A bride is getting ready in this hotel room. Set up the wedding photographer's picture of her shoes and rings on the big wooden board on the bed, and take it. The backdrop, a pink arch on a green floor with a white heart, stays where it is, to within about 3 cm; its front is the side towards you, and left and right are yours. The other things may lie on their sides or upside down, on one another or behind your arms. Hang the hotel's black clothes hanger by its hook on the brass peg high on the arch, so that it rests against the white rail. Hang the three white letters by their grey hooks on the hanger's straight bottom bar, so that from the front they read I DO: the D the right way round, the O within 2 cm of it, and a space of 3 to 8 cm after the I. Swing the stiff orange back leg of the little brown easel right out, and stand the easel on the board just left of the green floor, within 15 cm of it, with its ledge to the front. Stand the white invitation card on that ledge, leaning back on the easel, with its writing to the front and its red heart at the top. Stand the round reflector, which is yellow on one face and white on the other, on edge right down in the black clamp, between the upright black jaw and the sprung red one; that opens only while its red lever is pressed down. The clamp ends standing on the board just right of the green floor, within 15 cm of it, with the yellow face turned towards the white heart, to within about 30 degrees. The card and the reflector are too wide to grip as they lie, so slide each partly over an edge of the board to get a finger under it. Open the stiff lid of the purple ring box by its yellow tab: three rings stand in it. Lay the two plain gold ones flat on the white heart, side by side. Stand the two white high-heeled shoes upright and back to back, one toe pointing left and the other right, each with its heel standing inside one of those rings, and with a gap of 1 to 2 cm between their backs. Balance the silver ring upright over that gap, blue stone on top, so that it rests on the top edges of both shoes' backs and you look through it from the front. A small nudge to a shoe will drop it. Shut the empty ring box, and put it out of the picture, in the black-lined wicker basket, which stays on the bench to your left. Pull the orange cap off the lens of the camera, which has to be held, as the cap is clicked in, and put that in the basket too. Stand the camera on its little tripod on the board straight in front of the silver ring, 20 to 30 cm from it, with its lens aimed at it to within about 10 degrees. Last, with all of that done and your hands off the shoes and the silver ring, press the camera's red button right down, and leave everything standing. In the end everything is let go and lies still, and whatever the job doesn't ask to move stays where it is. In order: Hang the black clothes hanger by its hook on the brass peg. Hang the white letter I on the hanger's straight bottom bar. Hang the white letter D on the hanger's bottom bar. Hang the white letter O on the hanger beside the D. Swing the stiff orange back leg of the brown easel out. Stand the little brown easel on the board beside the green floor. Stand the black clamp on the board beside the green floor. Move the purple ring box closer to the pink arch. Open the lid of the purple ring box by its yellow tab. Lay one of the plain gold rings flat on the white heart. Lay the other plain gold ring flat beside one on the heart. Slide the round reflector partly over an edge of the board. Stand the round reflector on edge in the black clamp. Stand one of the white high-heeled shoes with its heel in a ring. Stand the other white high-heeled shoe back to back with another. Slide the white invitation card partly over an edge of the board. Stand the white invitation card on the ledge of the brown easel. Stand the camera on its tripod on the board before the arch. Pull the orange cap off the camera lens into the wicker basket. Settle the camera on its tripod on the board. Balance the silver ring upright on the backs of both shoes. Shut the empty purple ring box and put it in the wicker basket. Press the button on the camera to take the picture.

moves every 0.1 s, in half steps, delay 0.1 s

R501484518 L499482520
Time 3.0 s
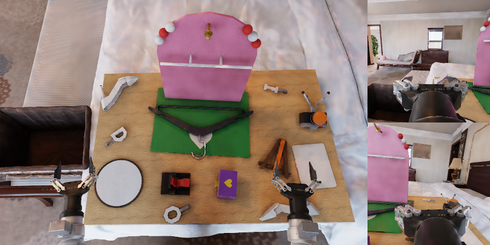C566 R583708308511513598599489490101e569701143 L403707309491503599600497510101e425691148

R500468538 L499466540
R500448551 L502446552503502502500e425508540
R499444553501498498500 L503446551502502504500e412500543
R503444551498494493500e553520562 L514450550495508509500
R506442551496492489500e566512565 L515448548494510511500
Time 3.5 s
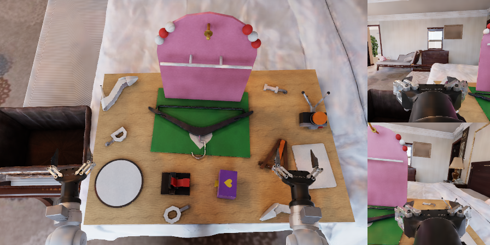C566 R583701318510516598599489491101e574706153 L403699319491505599600499509101e413693155

R512448540492488484500 L511448537494512518500
R515452530492486481500 L514458527491516521500
R522462515487484477500 L518468512489520524500
R521472506484482475500 L519476502486520527500
R524472501484482472500 L521482496485520529500
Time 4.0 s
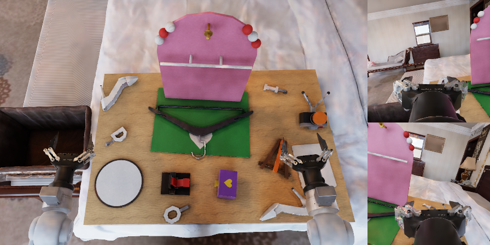C566 R586692325501525597596474506101e593703165 L407690326504515599598517494101e398689164

R523478500483480474500e613416516 L522482495485522529500
R526478500483480474500e613400516 L521484496485522529500
R530484498481482469500 L520482498484520530500
R528484497482482471500 L521482496484522530500
R527482498481480472500e581384521 L521480496486522530500e438426530
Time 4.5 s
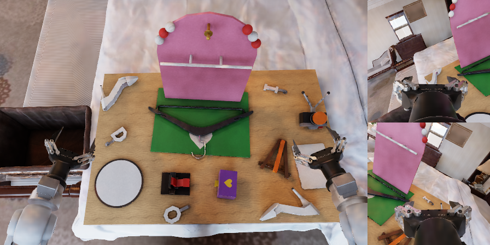C566 R590688324492542590585455528101e617683170 L413688324516533593588538471101e383676168

R528482500481480472500e577370523 L518482496486520530500e440420534
R528484500482480471500 L524486496484522530500
R527486498481482472500 L521484496485522529500
R528484500481482472500 L520482498485522529500
R528480500481482472500e529392531 L520484498485522529500e461432553
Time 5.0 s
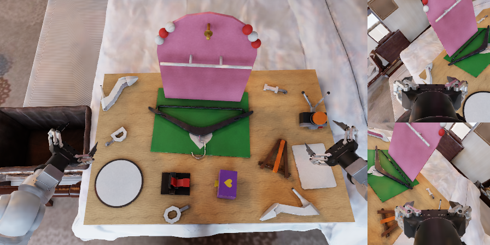C566 R595685323488559580566445551101e632656176 L418685323523551583568552449101e370660178

R528480500481482472500e522396533 L518482499485522529500e462430557
R526484500481480472500 L517486498484520530500
R527482501483480474500 L516484500485520529500
R529478502483482474500 L518484499485522529500
R529480502483482474500 L516482500485520529500
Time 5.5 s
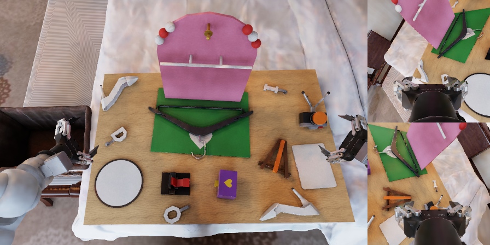C566 R601682321490575566541443571101e636632184 L423682321522569569541557429101e362646193

R527480501481480472500 L518482499485520529500
R528482500481482472500 L518484499485520529500
R524484501486484476500e487436533 L518486499484518526500
R517488501489488481500 L517486501486516524500
R513494500492492488500 L513488503491510518500
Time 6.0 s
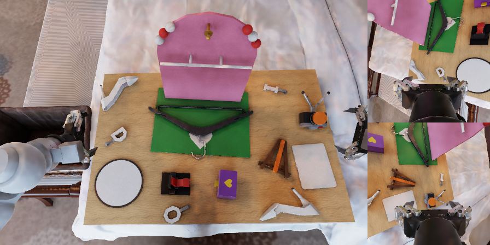C566 R607678321498585552517449584101e634612193 L427678320515583554511552416101e359635211

R510492500493492489500 L513490503493508515500
R513492500492492488500 L512492502492508517500
R510494500493494489500 L512490502493508512500
R506496502497496495500 L512490502494508511500
L512488502494510513500
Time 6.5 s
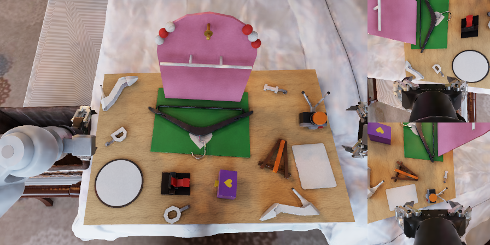C566 R609677320502588547507453588101e632605197 L429677319508589545496546411101e360636225

L510492503497506508500
L505494504
L499496502
L499496502
L499496502
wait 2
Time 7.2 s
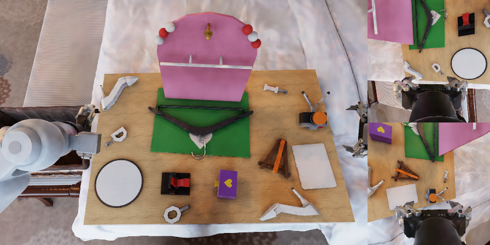C566 R609677320502589546506454588101e632604198 L431675319505590543491544410101e362636231

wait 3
L516504505492504497500
L530510511486508492500
L546518519478510485500
L557528522474512482500
L561534523474510484460e525486566
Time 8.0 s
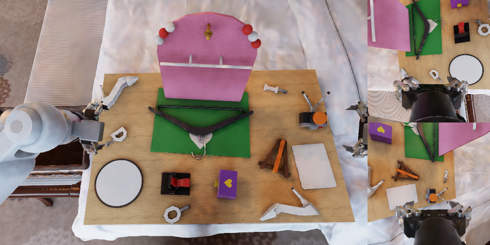C566 R609677320502589546506454588101e632604198 L438677322515593533489534407101e364637239

L557536525476508489460e527478562
L547528522481508492465
L547532522483506492485
L554538522481504492495
L557544522479504494500e537480560
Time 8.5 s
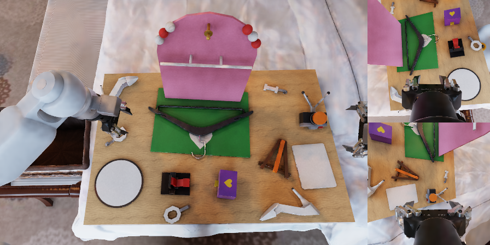C566 R609677320502589546506454588101e632604198 L452684328526596513484518403057e371635255

L555544521481504495500e536472554
L547544525486502499500
L551546523487502497500
L531530512491502498500
L531532512492502501500e529472531
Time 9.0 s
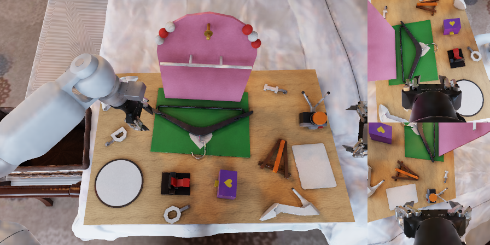C566 R609677320502589546506454588101e632604198 L466694333530595499482505402057e381632269

L543540516490500500500e542466541
L548550520489500501500
L526532513493500502500
L528534512493500502500
L539542518493498502500e547484537
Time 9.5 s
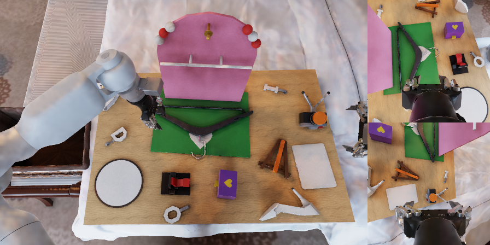C566 R609677320502589546506454588101e632604198 L476701337530595492481498402057e390629278

L550554517490500503500e559482542
L523532513
L524532514498498503500
L538546517498496503500
L550558514496498505500e561498536
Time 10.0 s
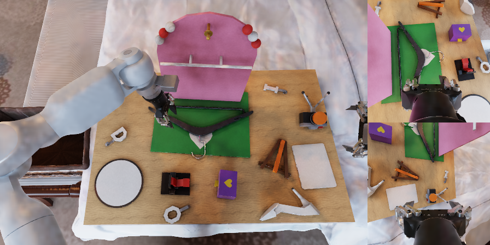C566 R609677320502589546506454588101e632604198 L486710342529595489482494402057e401628285

L528538510e539486521
L517532514501498506500
L525536517
L532544508499498504500
L524538509e537500514
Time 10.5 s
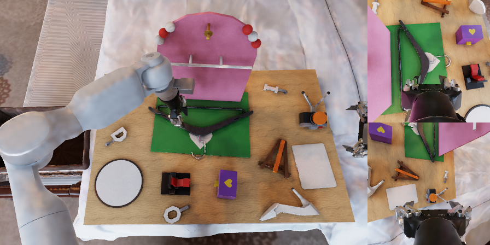C566 R609677320502589546506454588101e632604198 L495720345526596488484492402057e412628291

L513522506e525490510
L505518507502498504500
L509518507
L513518503
L509518502499498502500
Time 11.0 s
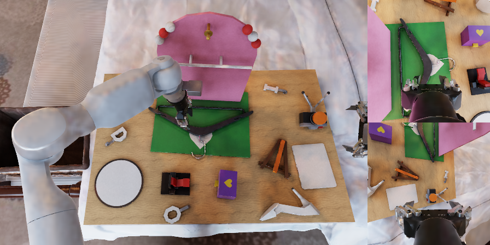C566 R609677320502589546506454588101e632604198 L499725347524596489485493401057e418628294

L508516503e516488505
L507518501502498501500e518486504
L503516505
L504512501
L503508500
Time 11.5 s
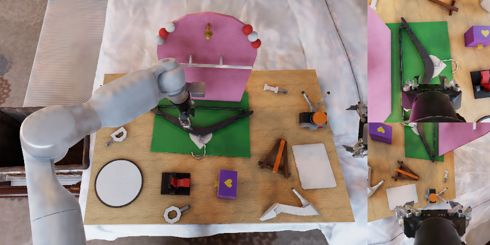C566 R609677320502589546506454588101e632604198 L501728348524597490487493401057e421628295

L498506499
L498506496
L498506496
L500504497e504494501
Le504494501
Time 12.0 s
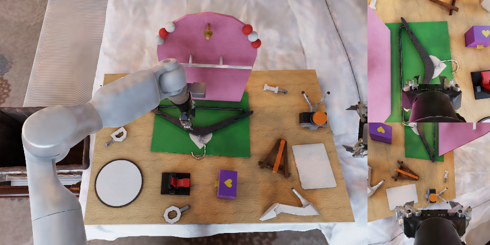C566 R609677320502589546506454588101e632604198 L501728348524597490487493401057e422628295

hold
hold
hold
hold
hold
hold
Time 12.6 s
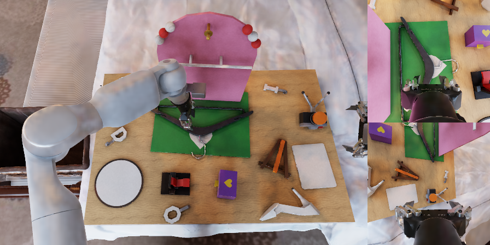C566 R609677320502589546506454588101e632604198 L501728348523597490487493401057e422627295

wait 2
L506524499
L512546497
L509538492
L505532494e519504505
L507532501e521500506
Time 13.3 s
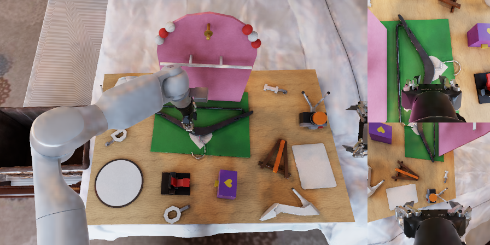C566 R609677320502589546506454588101e632604198 L503735347524597490487493401057e424630296

L504536498
L504530498
L502524497
L502520497
L502518497e513498503
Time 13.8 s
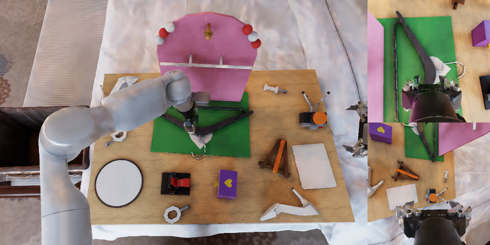C566 R609677320502589546506454588101e632604198 L505741347524597490487493401057e428632297

L502518497e515494504
L498516499
L500514500
L501512498
L500508497499500502468
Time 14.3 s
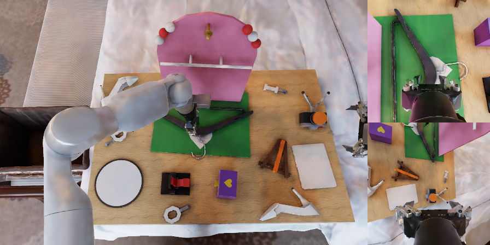C566 R609677320502589546506454588101e632604198 L506745347524597490487493401057e430632297

L498504499500500503468
L500502497499500502477
L498502499500500500489
L498502499500500500489
L498502499500500500489
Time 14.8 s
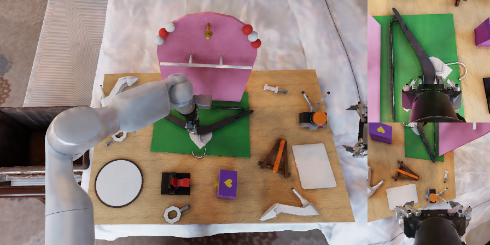C566 R609677320502589546506454588101e632606197 L506745347523597490487493401037e431632297

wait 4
R485496496508494499500 L500486497
R473494492514488498500 L498470496498498499490
R456494485521482499500 L502446491494496495490
R447490483527478498500 L506430489489494491490
R435490479526474500500 L509426482483492486490
R432490479526474500500 L507426475478488483490e475466490
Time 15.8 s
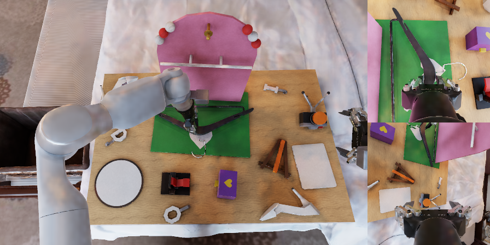C566 R602675318498580560492440580101e635620188 L505736343527595484489486401037e427628296

R453494485517484501500 L504450485487492487490e485470493
R450496486519484502460 L498452486487492487490
R447492483524480499460 L503442464478490483490
R448496485519484502460 L502448478483490486490
R450498486517484501471 L506444477484492488490
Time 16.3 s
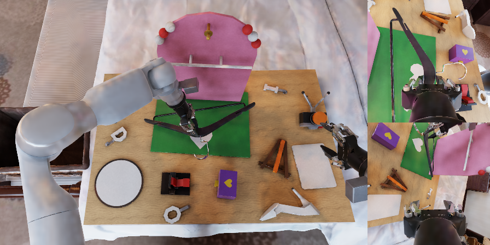C566 R589674314487568573479427565066e634650180 L505723336541587471496470405037e420624294

R444498481521480499483 L509436463478490483490e476476489
R450500483517484501493 L506444474484490485490e482472488
R450502483518484499500 L498452473484492488490
R442500480522480497500 L503442461477490484490
R449504480517484501500 L502450471483490486490
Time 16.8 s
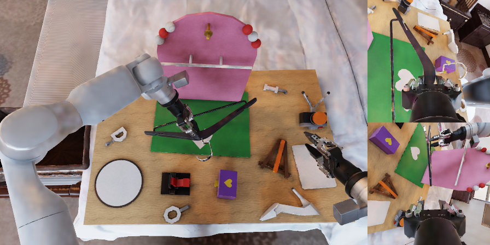C566 R577673310477555580467418547044e628668174 L506710328554575461499454411037e414620291

R451504481517484501500 L505446471484492485490e478478485
R441502478521480499500 L508438461478490483490e475474483
R449506480516484500500 L500454472483492489490
R449506480518484499500 L499454466483492486490
R438508479524480499500 L504442457477488481490
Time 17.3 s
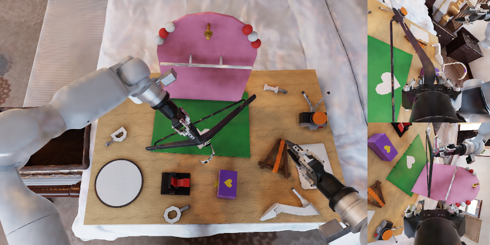C566 R564673306464541584460412526044e618680166 L506698320566560454500440420037e407618287

R449510480514486501500 L504454470483492486490e481480485
R449510480514484501500 L505456468481492485490e487476487
R436508477522478497500 L502448458477490484490
R452512480514484501500 L496464469484492488490
R452510480514484501500e484496472 L501464470483492486490
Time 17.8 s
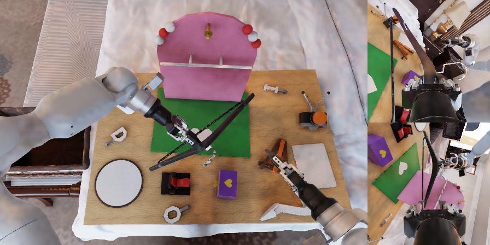C566 R550675301451527583455411503044e608688158 L506688311577541452498426433037e399616282

R441510478524480499500e488490470 L506452464477488481490e477492481
R454518481513484500500 L504466472483492486490e490484487
R455518482513484500500 L500474472483494489490
R442514480522480497500e509484492 L502462468478490483490
R458512485514486501500e529464495 L500476474484492488490
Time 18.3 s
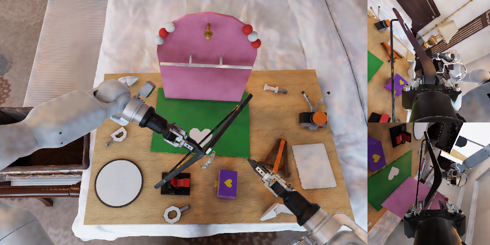C566 R538677297439513578455413479044e604688154 L506679304585522453492416447037e394616278

R457522481512482497500 L501484480487494490490e495494493
R442520477524478496500 L505476481484494488490e497492495
R436524477526476500500e527488527 L501486486489496494490
R445520482523478500500e537484534 L501492496
R463522486514484496500 L502494501
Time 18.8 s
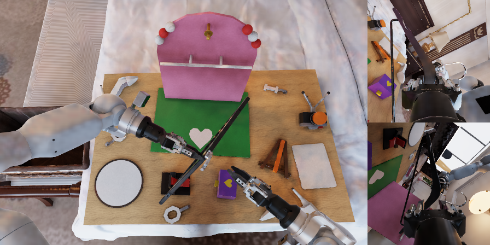C566 R524681291425500567459421454044e609685156 L506676299589510456488411456037e391616276

R471512492512486497500 L500492503e512484504
R472510490514486498500 L500492503e513482506
R475510493513490500500 L502494501
R479508494510492500500 L502496501
R487504497506494499500 L502496501
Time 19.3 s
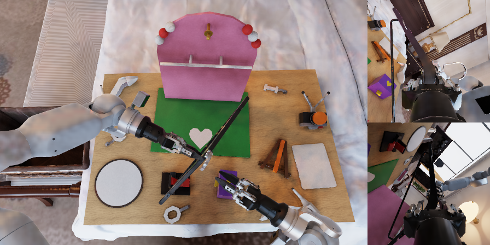C566 R516685288418494557464428441044e612686162 L506676299589510456489411456037e391614276

R490502500506496499500 L502496501
R487502497507494501500
R485504496507494501500 Le512486504
R487504497508494499500 Le513486506
R487504494507494501500
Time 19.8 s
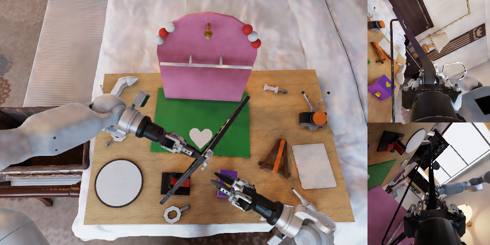C566 R513686287415492552467432435044e612687164 L506675299589510456488411456037e392613276

R493502499
hold
hold
hold
hold
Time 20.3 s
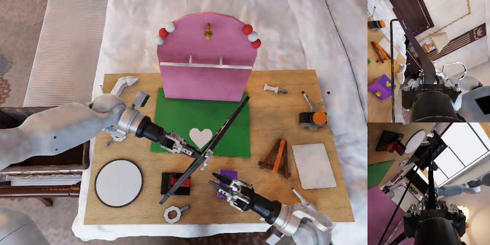C566 R512686287414491550468433433044e612689166 L506675299589510456488411456037e393613277

hold
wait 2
R478498508
R458496518498500499500
R467492512
R471490510
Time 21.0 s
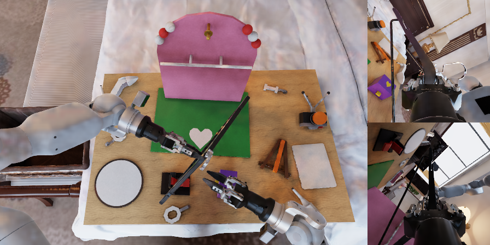C566 R507686289414491551468433433044e610692169 L506675299589510456488411456037e393612277

R469498514
R467494512499498502500
R474494510
R483496509
R487500507e503504515
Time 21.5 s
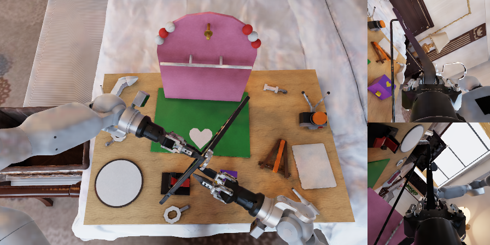C566 R501685292414491550469432433044e606698174 L506675299589510456488411456037e393612277

R487502507e505502517
R487500507
R488498508
R488498508
R491502505
